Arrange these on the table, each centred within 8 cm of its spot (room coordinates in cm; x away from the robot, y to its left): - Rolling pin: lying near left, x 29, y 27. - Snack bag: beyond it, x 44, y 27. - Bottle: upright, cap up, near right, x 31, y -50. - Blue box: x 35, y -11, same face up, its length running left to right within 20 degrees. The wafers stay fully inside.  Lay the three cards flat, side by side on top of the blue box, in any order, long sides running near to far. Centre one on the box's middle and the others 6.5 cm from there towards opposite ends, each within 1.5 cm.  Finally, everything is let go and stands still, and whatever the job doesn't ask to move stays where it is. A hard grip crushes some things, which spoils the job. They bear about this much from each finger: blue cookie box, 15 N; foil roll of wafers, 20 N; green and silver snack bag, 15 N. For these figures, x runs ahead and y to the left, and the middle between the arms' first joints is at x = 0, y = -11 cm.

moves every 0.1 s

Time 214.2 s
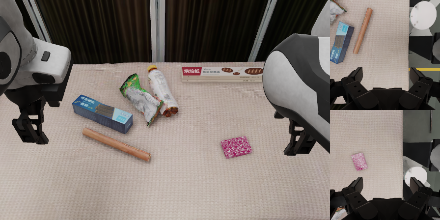C555 R565633329498600495498495400085e565544216 L441628332501600499498499400085e440544215

R492504512500493502491 L510511507500504500460
R483507525500486503491 L520522514500507500460
R472513543500478505494 L532540524500510500460
R467515552500473506500 L536548528500512500469
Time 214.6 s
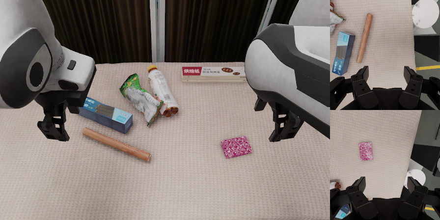C555 R556637341495600495525496403076e566540229 L451640339500600499485499401059e439541226

R465515555500472507500 L534554527501511500478
R466515554499471507500 L531555524501510500487
R466517553500471507500 L527557521501510500500
R466519553500472507500 L526559520500509500500
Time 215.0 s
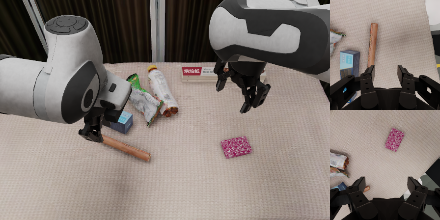C555 R541644362489599491564500423076e564538257 L463663348500600500470500405042e442537251

R467521552500472507500 L524559520500508500500
R467521552499472507500 L523558520500508500500
R468523552499473506500 L518545516501506500500
R467525551500473506500 L513533512501504500500
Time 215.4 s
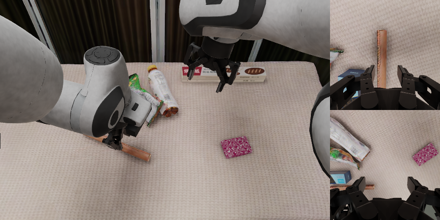C555 R527654383485598485590508456076e557545284 L472685355500600500460500408042e446541276

R467527550500473506500 L505512506
R468528549499473506500 L501502502
R469529550499474506500
R469530550500474506500
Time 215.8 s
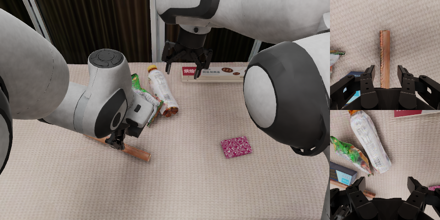C555 R513667403483596479599516495076e551563306 L472687356500600500459500409042e447542279

R470529548500474506500
R472527545499476505500
R484516529499486503500
R489511521499491502500
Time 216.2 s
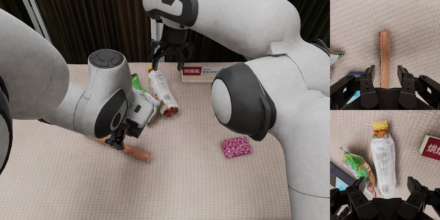C555 R503677417483595474595523523076e546587322 L472687356500600500459500409042e447542279

R489508518500489502500
R491507514500493501500
R497507506
R502498500
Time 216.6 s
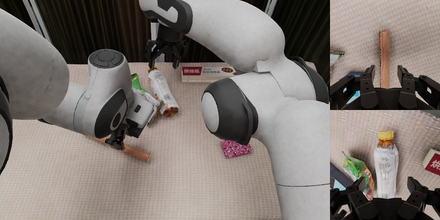C555 R500679421484595473592524530076e545599326 L472687356500600500460500409042e447542279

R502496500
hold
R500503499
hold
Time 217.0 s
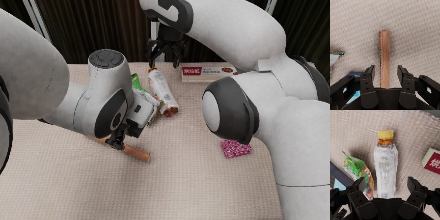C555 R500679421484595473592524530076e545598325 L472687356500600500460500409042e447542279

hold
hold
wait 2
L501511501
L502522503
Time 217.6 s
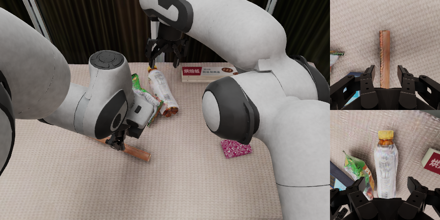C555 R500679421484595473592524530076e544597325 L473690356500600500459500409042e447543281

R496515493502499494500 L502532503
R492529485504498487500 L500532502
R489541483504499490500 L499523501
R493540488502500497500 L499515501
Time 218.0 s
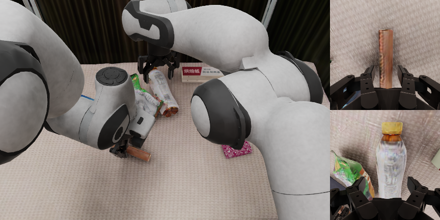C555 R496691415496597476594511533076e539594323 L473701356500600500459500409042e449548291

R506531496 L499505502500500500466
R505524497 L499501501500500500466
R496511497500500500460 L499499500500500500469
R496503499500500500460 L499499499500500500478
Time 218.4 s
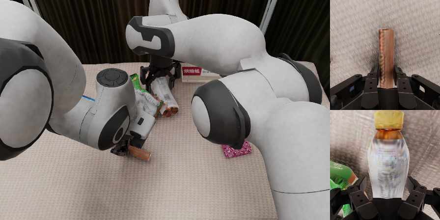C555 R497699414496597476594512532068e540595323 L473702356500600500460500409024e449549293

R502498503500500500460 L499499499500500500484
R503499502500500500466 L499499499500500500484
R500501501500500500475 L499499500500500500484
R500501500500500500475
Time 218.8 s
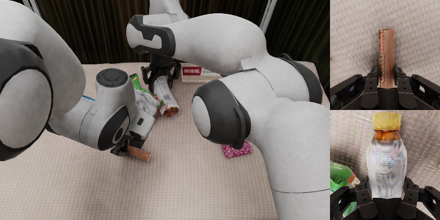C555 R498699414496597476594512532055e540597324 L473702356500600500460500409024e449549291

R500501500500500500475
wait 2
R504492513 L500485500
R508484525 L499470499500499500490
R508457524 L487467493500483500490
R504435512 L475477487499467500490
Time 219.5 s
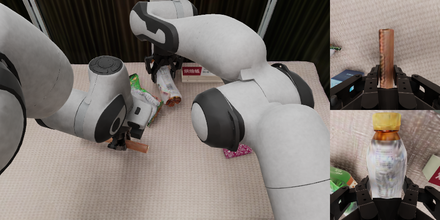C555 R500690422495597476594512532055e541601325 L470692355500600500477500403024e447544283

R507438494502504496490 L468494484500462500490
R512464486504507494490 L483499492500479500490
R525477475507510490490 L485500492501478501490
R532482469510516486490 L479500490500466500490
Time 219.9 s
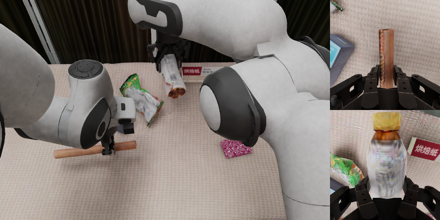C555 R507674416504599484598500520055e542581317 L460691350500600499521500402024e445542278

R526481473509513488490 L480500491500478500490
R531491464510515486490 L481499490501478500490
R543498461513522481490 L480500490500466500490
R554492450516524477490 L469500485500461501490
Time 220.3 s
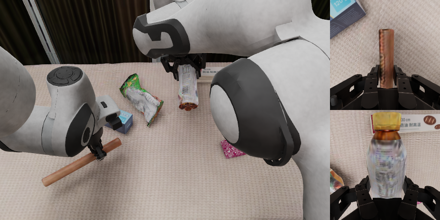C555 R523671402525597496596474489055e542561302 L451691346500600499562499422024e442540274

R548485448516524479490 L467499486501461501490
R547487453517523478490 L471498487501461501490
R550491454516523478490 L471499486500461500490
R550492453516524478490 L470499486500462500490
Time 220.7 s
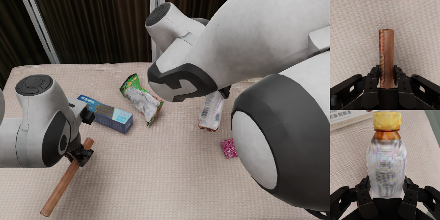C555 R544668382554584503573455448055e543549287 L437690339500600499596500471024e439539269

R549489453515524478490 L470499487501462500490
R549489454515524478490 L471500486501461501490
R548490453516524478490 L470500486500461501490
R548491452516524478490 L470500486500461501490
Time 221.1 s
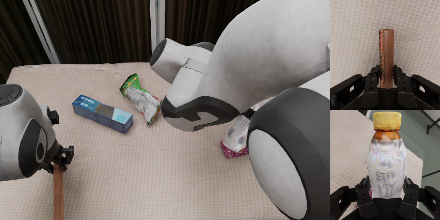C555 R564665362578562495531454417055e545546281 L425690333500600500595500531024e436538264

R548491452515524478490 L470499487500461500490
R548492453514524478490 L470499486500462500490
R548492454515524478490 L470499487500462501490
R547493454515524478490 L471500487500461501490
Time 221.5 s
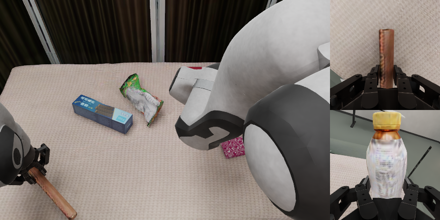C555 R585663342589538474484473405055e544547283 L412690327500600500561500579024e434538261

R547495453514524478490 L471500487500461501490
R547496453514524478490 L470500486500461500490
R534516467510517484490 L470500486500461500490
R519534480506510491490 L470500487500461500490
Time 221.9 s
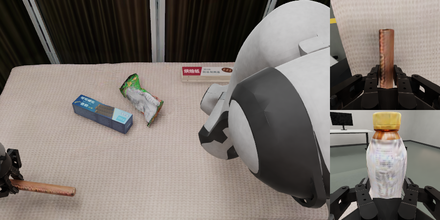C555 R602667326586523453453498412055e543551290 L399690321501600500505500600024e431538261

R505534494503504496490 L478514491500472501490
R500521498 L485529494500482501490
R498506502 L495533499500491500490
R500502500 L498523502
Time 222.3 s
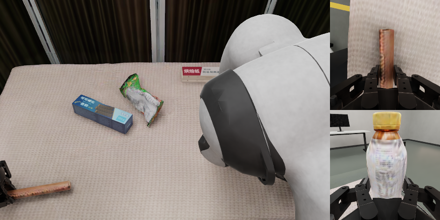C555 R603676325585522452451500413055e538558297 L394700318500600500482500598024e426541272

R501501498 L500508505
L500505501
R500497499 L499504500
R500497499 L499502501
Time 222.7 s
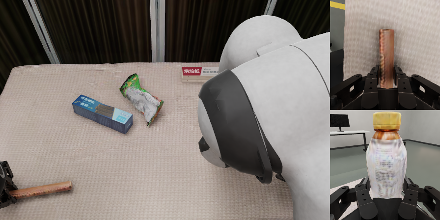C555 R603676325585521452451500413055e538558297 L394702319500600500482500598024e425542276

R500497499
R500498500
hold
hold
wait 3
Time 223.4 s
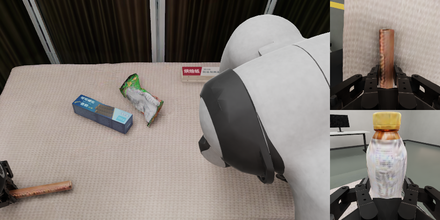C555 R603676325585521452450500413055e538558297 L394702319500600500482500598024e425542276

R500500500500500500530 L500500500500500501526
R500500500500500500530 L500500500500500501526
R500500500500500500530 L501500499500500500526
R499502500500500501522 L500500499500500500518
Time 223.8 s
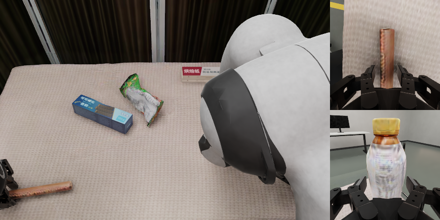C555 R603675325585520452451500413077e538558297 L394702319500600500482500598045e426542274

R500503500500500501513 L500485500500500500509
R500502499 L501469501500501500500
R489497506 L511465510499517498528
R477492513 L518473518499532498528
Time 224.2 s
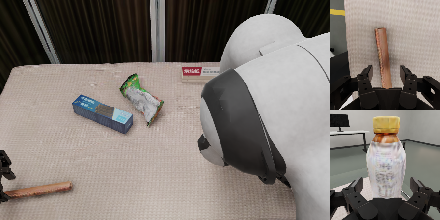C555 R601675326585521452451500413085e538557296 L396691322501600500500500600054e430538263

R461488524500497505482 L523490527499538497528
R454488529501495510482 L523495528499539497520
R465497525503492519485 L520497526499539497511
R478506520504490525495 L520496527500539497500
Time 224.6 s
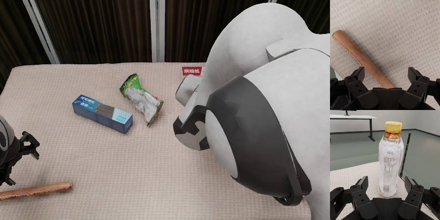C555 R584673337583540461460493409067e540552290 L406688333503600498557500582078e432538266

R486513516505489528500 L522496527499539497500
R485512516504488527500 L522496527499539497500
R480514518504487526500 L521496527499538497500
R480517518505488526500 L521496527499538497500
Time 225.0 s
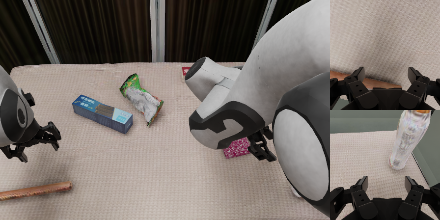C555 R576678345566572478481487403067e551544281 L415686345505600494593498535078e434540272

R481520517504488527500 L521497526499539497500
R481520518504488527500 L522497527499539497500
R480521517504489527500 L520497527499539497500
R479522517504488527500 L520497527499539497500
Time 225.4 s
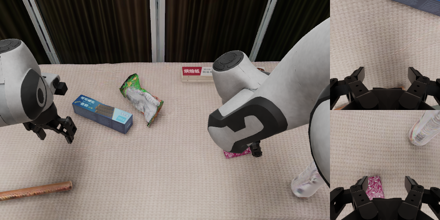C555 R567687353535593492504490401067e557543279 L424685356504599490597493476078e436542279

R480523518504488527500 L520497527499539497500
R480524518504489526500 L521498526499539497500
R483520514503492520500 L520498527499539498500
R486514511502494515500 L520498527499539498500
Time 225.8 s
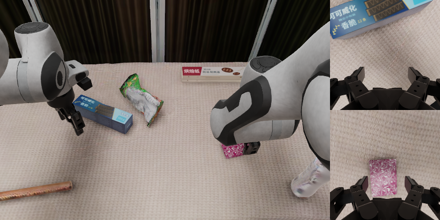C555 R560695359504600499520498402067e558545285 L433684367502599488565490425078e437545286

R492505506501496507500 L520498527499539498500
R498501503 L520498527499539497500
L520498527500539497500
L520498528500539497500
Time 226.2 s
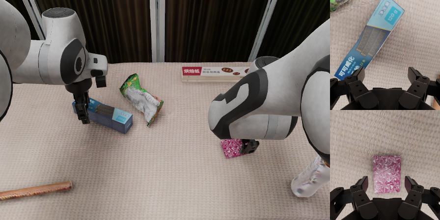C555 R559696360500600500522500402067e559546286 L442684379498599488511488401078e439549293

L519498526499538498500
L519498526499537498500
L515498521499529499500
L510499515499521499500
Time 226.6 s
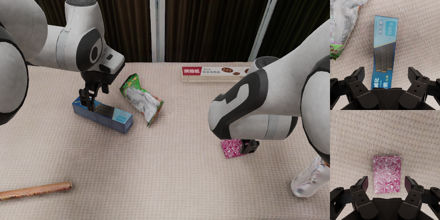C555 R559696360500600500522500402067e559546286 L450683389495599489462488408078e439553298

L502499506500510500500
L500499502
hold
hold
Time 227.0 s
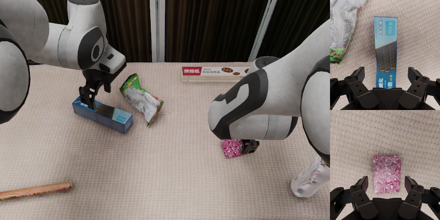C555 R559696360500600500522500402067e559546287 L450683390495599489458488410078e439553300

hold
hold
R500511499500499500500 L499513498
R500521498500497500500 L499527497
R500526499 L499538497
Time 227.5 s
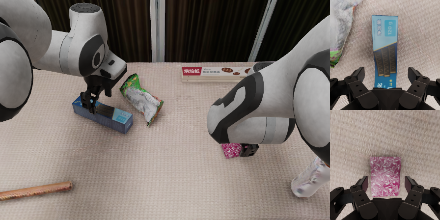C555 R559701359501600500524500403067e558548289 L450690388495599489458488410078e439555302

R500521502 L498538498
R499511503 L498528499
R499507502 L499522499
R499504501 L499511500500499500473
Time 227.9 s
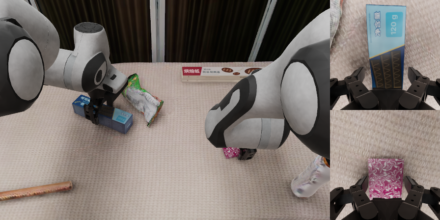C555 R559705359501600500525500403067e557550294 L450701387495599489458488410077e439560307

R500503501 L499503501500499500473
R500503501 L499498501500500500476
R500503501 L500499501500500500485
R500503501 L500500499499500500494
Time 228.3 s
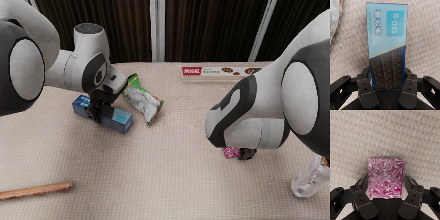C555 R559705359500600500525500403067e557550294 L449701387495599489458488410051e439560308

R500503501
R500503501
R500503501
R500503501
R500503501
R500503501
R500503501
R500503501
R500503501
R500503501
R500503501
R500503501
R500500501 L499500497500490500500
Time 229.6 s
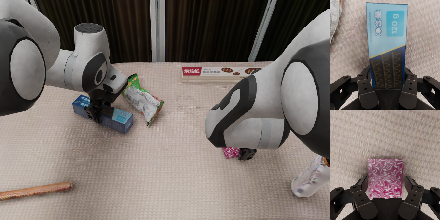C555 R559705359500600500525500403067e557550294 L449701387495599488461487409051e439560308

R500497501 L498500495500480500500
R500494501 L497500490500474500500
R500492500 L498499486501471500500
R500496499 L500499482501470500500
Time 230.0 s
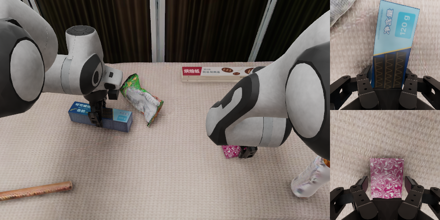C555 R559703360500600500525500403067e558549292 L448701383500599487500487401051e440559306

L502499480500470500500
L506500477500470500500
L508500476501470501500
L514500470501470501500
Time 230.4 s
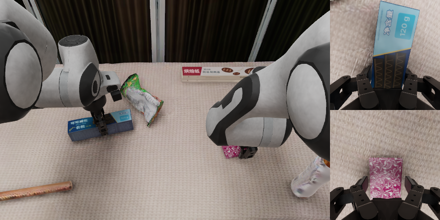C555 R559703359500600500525500403067e558549292 L451702374505599489544487411051e442555301

L519499467500469500500
L527499465500471500500
L532499464501473500500
L538500466501479500500
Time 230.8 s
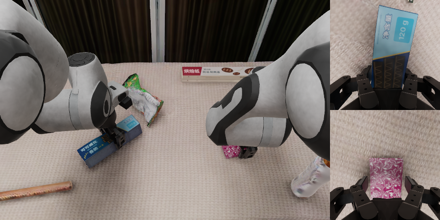C555 R559703360500600500525500403067e558549292 L463701360509599492577487437051e446550294

L540500467501484500500
L540499471500490500500
L541499472500495500500
L541499472500502500500
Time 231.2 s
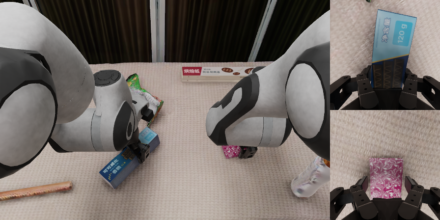C555 R559703360500600500525500403067e558549292 L480701348510599492583487446051e452548289

L540500472501509500500
L535499471501518500500
L531499471501525500500
L520499476500528501500
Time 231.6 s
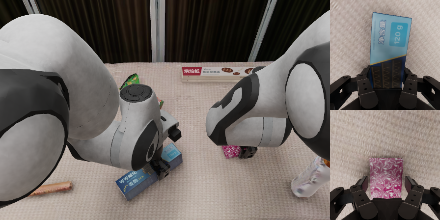C555 R559703360500600500525500403067e558549292 L495701337508599491563488423051e457547286

L512500481500530501500
L504499488500530500500
L502499492500530500500
L500499495500530500500
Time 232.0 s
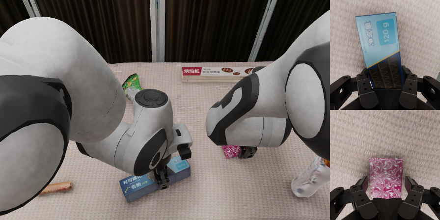C555 R559703360500600500525500403067e558549292 L498701332503599488522488403051e457547285

L500499498500531500500
L499499505500524500500
L499500510500517501500
L500501508500509500500
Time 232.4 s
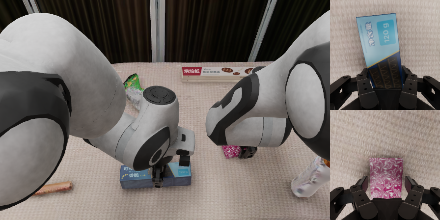C555 R559703360500600500525500403067e558549292 L498701334499599488491488401051e457547286

L500501503
hold
hold
hold
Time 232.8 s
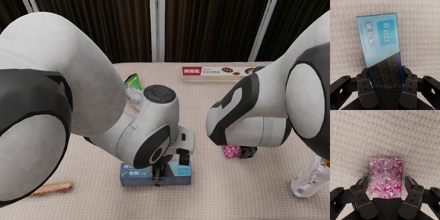C555 R559703360500600500525500403067e558549292 L498701334499599488490488401051e457547287

L499500499500500500521
L499500499500500500521
L500500499500500500518
L500499500500500500509
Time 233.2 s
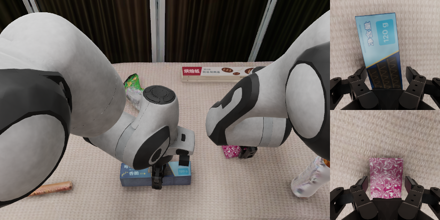C555 R559703360500600500525500403067e558549292 L498701334499599488490488401071e456547286

L490489503
L479479505
L467464512500496501513
L464458516501491501513
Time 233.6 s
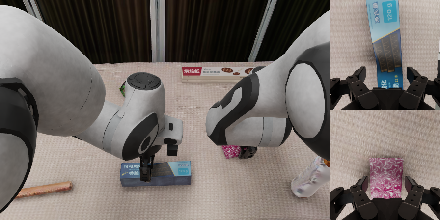C555 R559703360500600500525500403067e558549292 L488691338499599488495488401078e452543279

L478470529502477503511
L493485537502465505500
L504497542502463506500
L503496543502462506500
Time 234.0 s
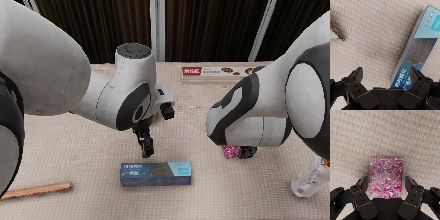C555 R559703360500600500525500403067e558549292 L485684353498600491544493411084e450543279

L499492542503462506500
L500493542503462506500
L503495542503462506500
L501496542502462506500
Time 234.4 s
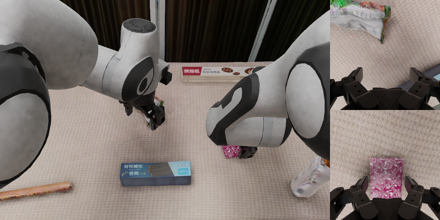C555 R559703360500600500525500403067e558549292 L484681370495600493587501451084e452547287

L500495542502462506500
L500496542503462506500
L502497542503462506500
L502497542502462506500
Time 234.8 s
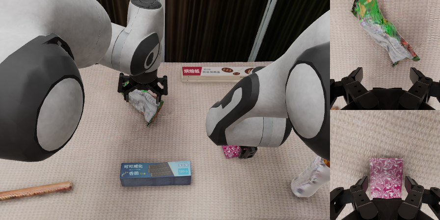C555 R559703360500600500525500403067e558549292 L484679388491599493599510508084e456553296

L501497542502463506500
L501497541502464506500
L501498531502472505500
L501499523501480503500
